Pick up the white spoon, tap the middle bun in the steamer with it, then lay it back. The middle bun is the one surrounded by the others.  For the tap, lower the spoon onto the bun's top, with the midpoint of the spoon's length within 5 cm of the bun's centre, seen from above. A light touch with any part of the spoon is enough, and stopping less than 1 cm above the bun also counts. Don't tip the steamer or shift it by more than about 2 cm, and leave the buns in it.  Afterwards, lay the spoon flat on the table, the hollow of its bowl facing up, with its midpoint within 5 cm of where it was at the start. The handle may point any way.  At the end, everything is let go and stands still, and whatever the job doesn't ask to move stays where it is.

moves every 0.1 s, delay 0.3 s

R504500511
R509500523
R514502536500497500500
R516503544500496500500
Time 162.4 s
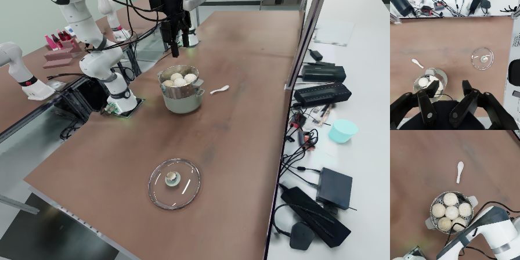C549 R478572410499600499456498410062e376517468

R516504548500495500500
R516505547500495499495
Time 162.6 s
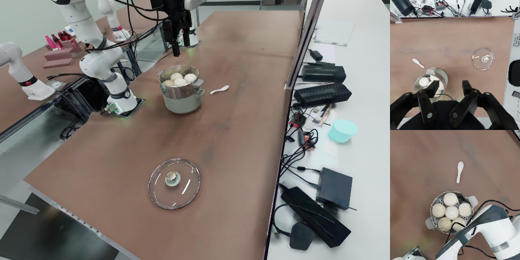C549 R480572414499600499457498410062e376517468

R515506546500494499495
R515507545500494499500
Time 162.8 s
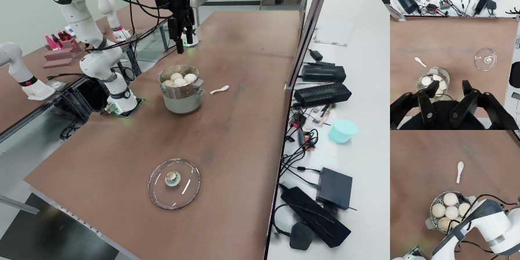C549 R483573421498600499461498408062e376517469

R510505533500496499500
R510507533500496498500
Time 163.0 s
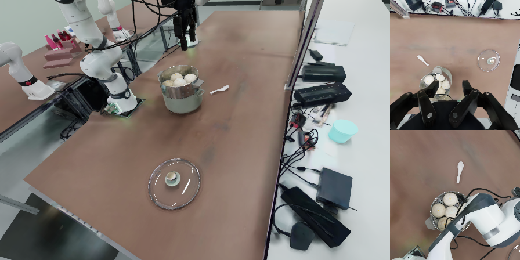C549 R486574428498600498464498407057e377517470

R511509535501495498500
R513512540501494498500
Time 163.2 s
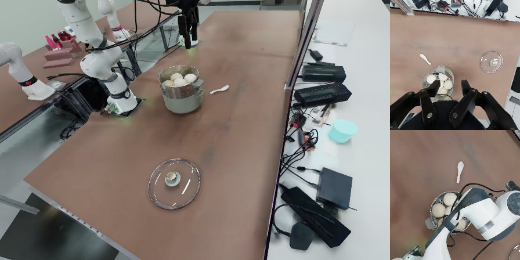C549 R488575434497600498468498405057e377517471

R510510533501495498500
R511513534501495498500
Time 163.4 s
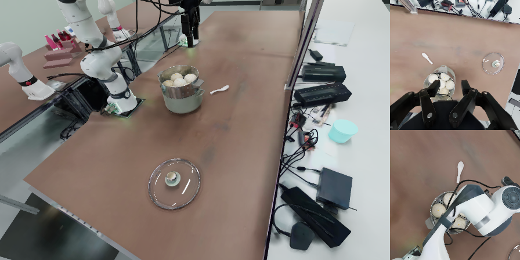C549 R490577438498600498471498404057e377517472

R512515535501495499500
R514519540501494499500
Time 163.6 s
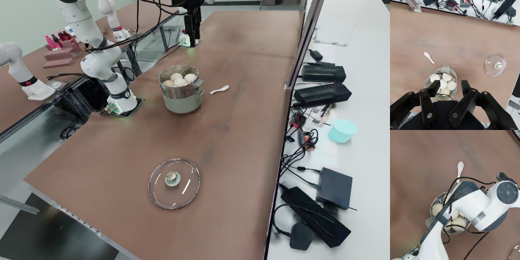C549 R492579444498600498475497403057e377517472

R512515532501496499500
R513519532501496499494
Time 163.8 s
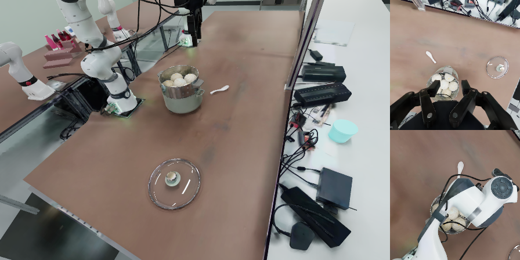C549 R493581448498600498479497402057e378517473

R513522531502495499494
R515526534502494499494
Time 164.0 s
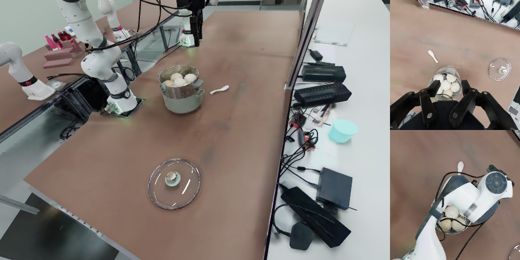C549 R495583454498600498483497402057e378517474

R512521527502496499500
R511524527501495499500
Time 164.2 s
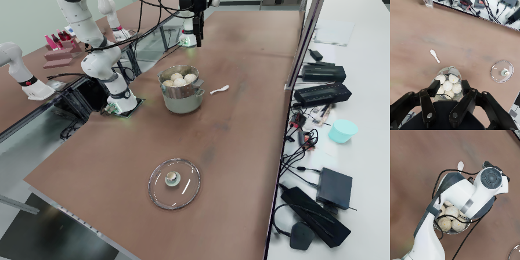C549 R497586458498600498486497401051e379517474

R511526527501494499500
R512531530501493499500
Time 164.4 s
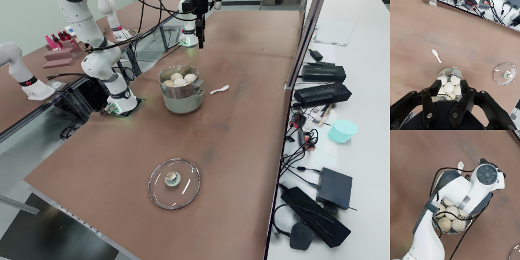C549 R499590463498600498489498401051e380518474

R509525524501494499500
R509528522501494499500
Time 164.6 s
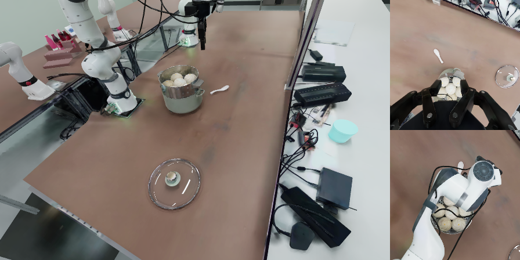C549 R500594466498600498492498400051e382518475

R509531521501493499500
R510535522501491499500
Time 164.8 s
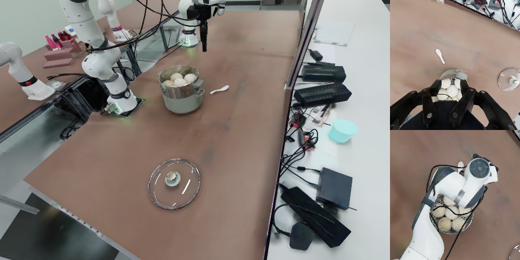C549 R502599471498600499495499400051e383518475

R508528517500493499500
R508531516500492499493
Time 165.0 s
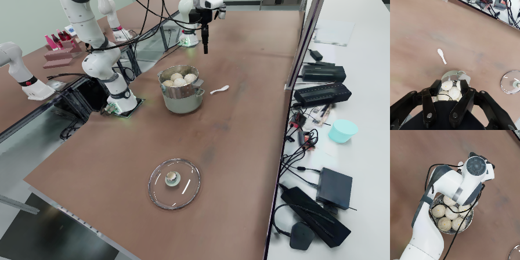C549 R503603474499600499498499400051e384519475

R508533515500491499493
R508538515499490499494
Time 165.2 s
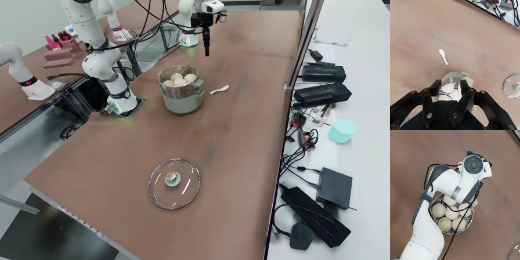C549 R504608477499600500501500400051e386519475

R506531511499492499500
R506533510499492499500
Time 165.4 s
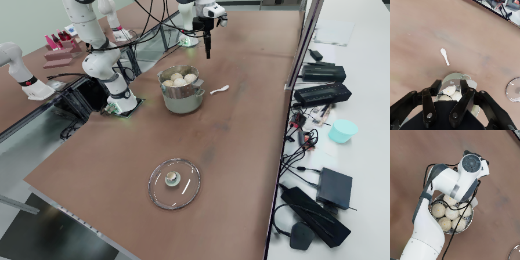C549 R505613480499600500505500400043e388520475

R507535509498491499500
R507540509498490499500
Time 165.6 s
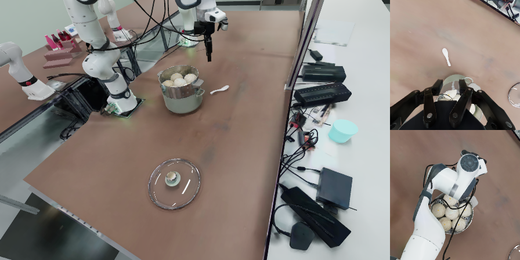C549 R506619483499600501509501400044e390520475

R506532507498492499500
R505535506499492499495
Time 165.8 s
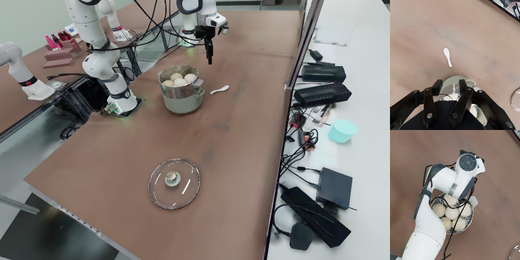C549 R507624484499600501512501401044e392521475

R506537505499491499495
R506542505498490499500
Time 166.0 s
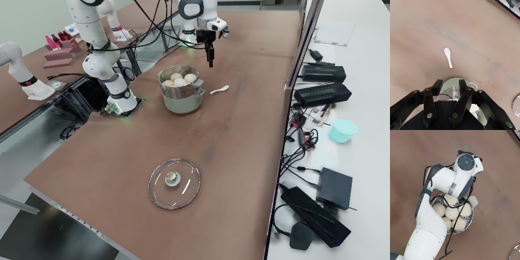C549 R507630486499600501516501401044e394522475

R504533504498492499500
R504535504499492499500
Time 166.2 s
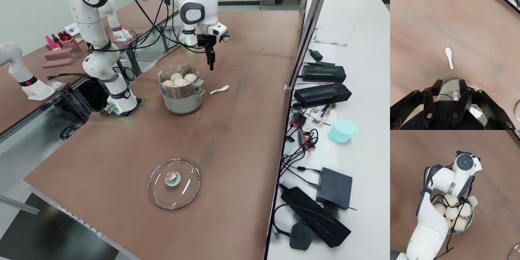C549 R508635487499600501519501402039e396523475

R504537504499491498500
R504541503499490498500
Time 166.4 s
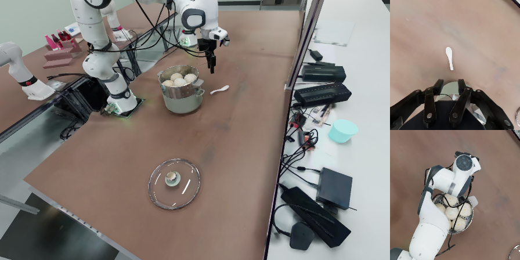C549 R508641488499600501523501403039e399525474

R503533502499492499500
R503533502499493499500
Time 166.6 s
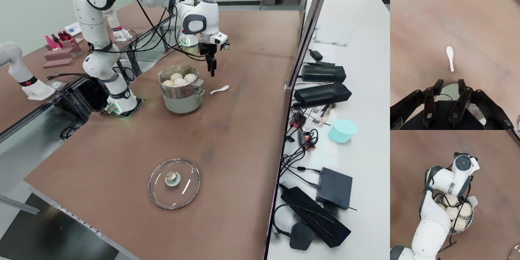C549 R508646489499600501526501403039e401526474

R504531501499493499500
R504530500498494499500
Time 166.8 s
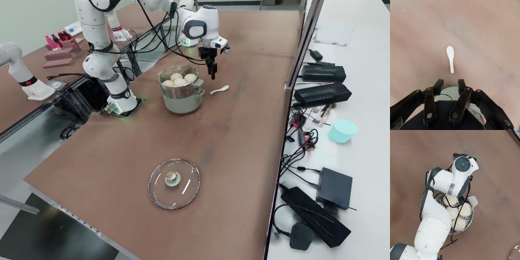C549 R508653490499600501530501404039e404528474

R503528500498495499500
R503523500499495499500
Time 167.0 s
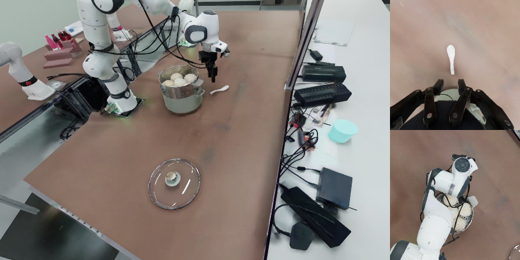C549 R509657490499600501532502405039e406529473

R503519499499496498500
R503514498499497498500
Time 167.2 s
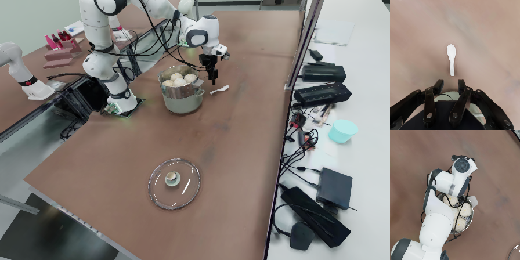C549 R509662490499600501534501406039e409531473

R502511497498498498500
R502510496498498499500
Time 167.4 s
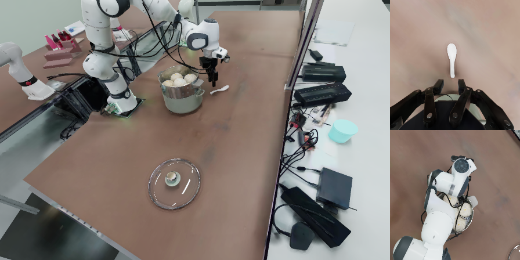C549 R509666491499600501535502406039e410532473

R502509496
R502510496
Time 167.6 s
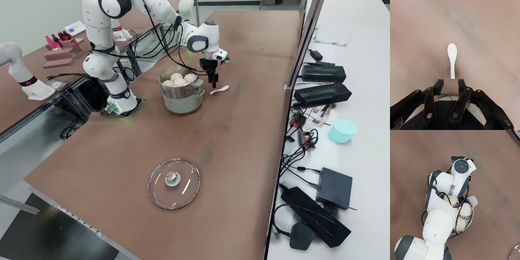C549 R509668491499600502535502406039e411533472

R503509497
R503507497
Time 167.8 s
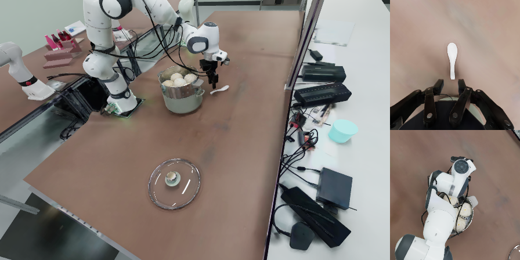C549 R509669491499600502536502407039e412534472

R503504497
R503501497
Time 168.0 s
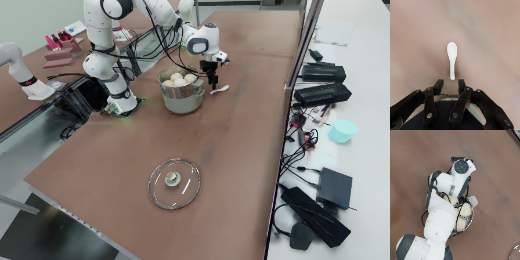C549 R509670491498600502536502407039e413534472

R503500496
R503500496
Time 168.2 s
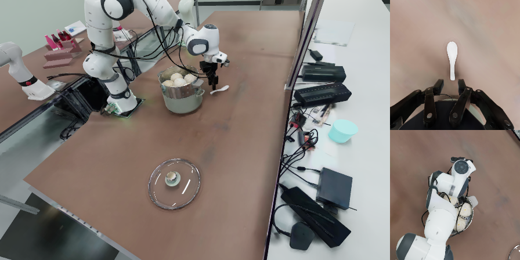C549 R509671491498600502536502407039e413534472

R502500497
R501500498
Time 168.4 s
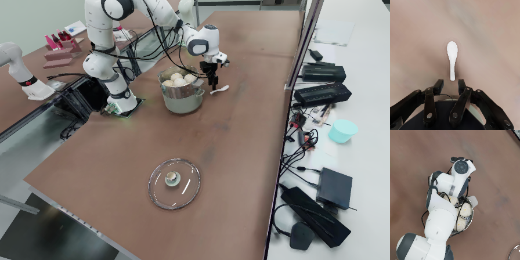C549 R509671491499600501536502407039e413535472

hold
hold
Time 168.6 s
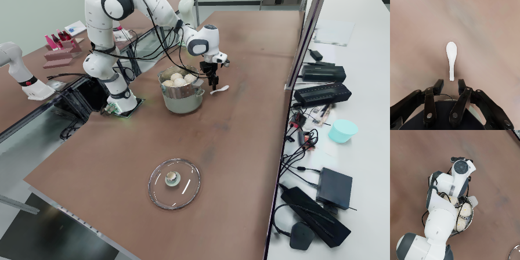C549 R509671490499600500537501407039e413535472

hold
R498508500
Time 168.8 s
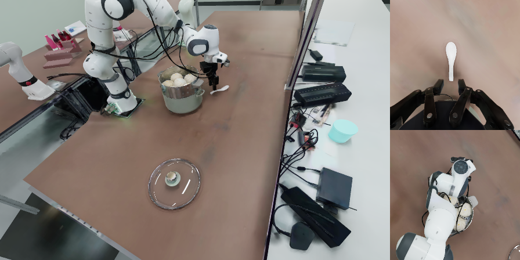C549 R510671490500600500537500407039e413535472

R497516501
R497516501
R498519502
R499519501500502500500
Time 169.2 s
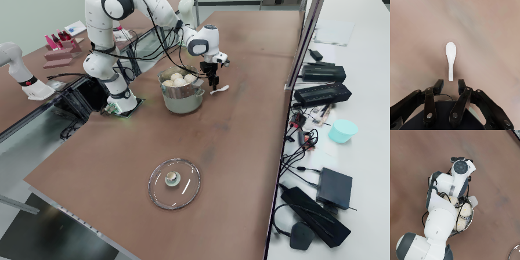C549 R509672490500600500537500407039e414535473

R500517501
R500514501
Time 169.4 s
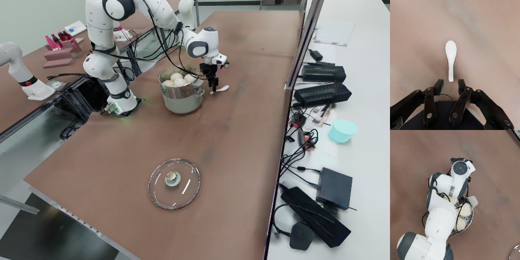C549 R509675490500600500537500407039e415536473

R500511501
R500510500
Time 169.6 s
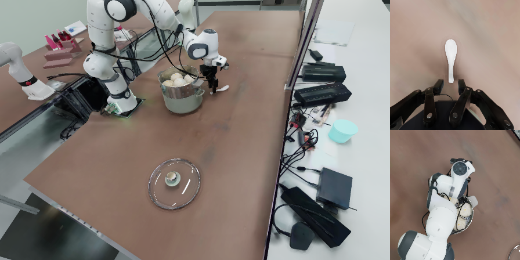C549 R509678490500600500537500407039e416537473

R500509500
R500508500
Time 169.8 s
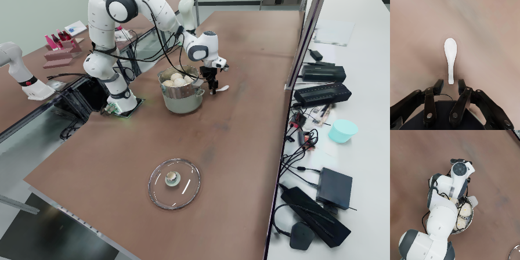C549 R509680490500600500536500407039e417538473

R500508500
R501508501
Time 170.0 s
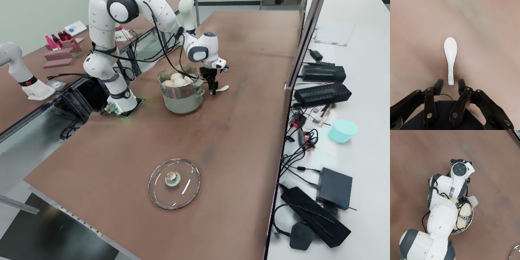C549 R508681490500600500536500407039e417538473

R501506501
R501505501
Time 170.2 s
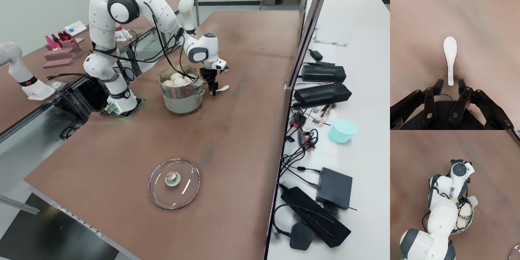C549 R508682490500600500536500407039e418539472

R501503500
R501501500
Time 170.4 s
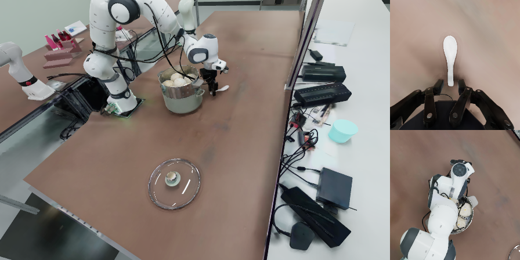C549 R508683490500600500536500407039e418539473

hold
hold
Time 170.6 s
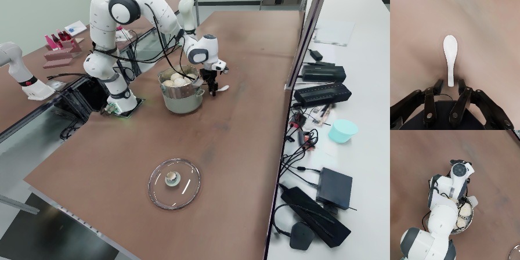C549 R508683490500600500536500407039e418539473

hold
hold
hold
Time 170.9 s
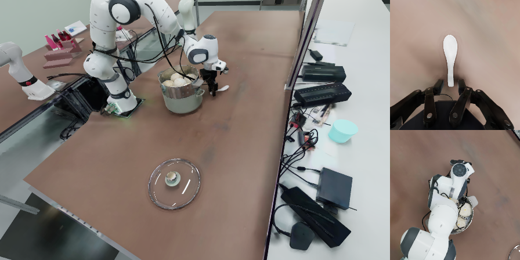C549 R508683490500600500536500407039e418539473

hold
hold
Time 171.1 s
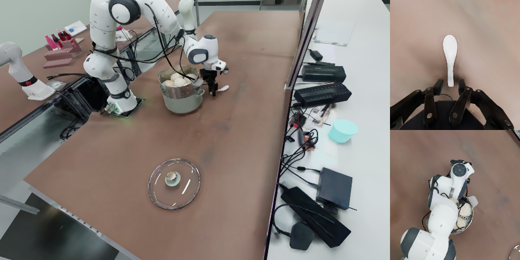C549 R508683490500600500536500407039e418539473

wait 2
R501501500500500500461
R501501500500500500461
R501500500500500500462
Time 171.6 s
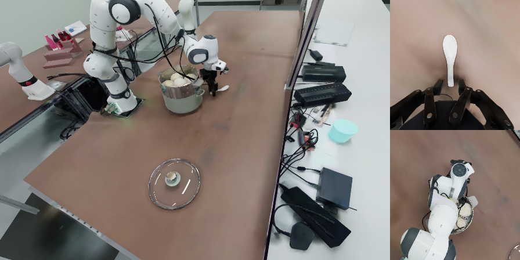C549 R508683490500600500536500407039e418539473

R501500500500500500473
R501500500500500500483
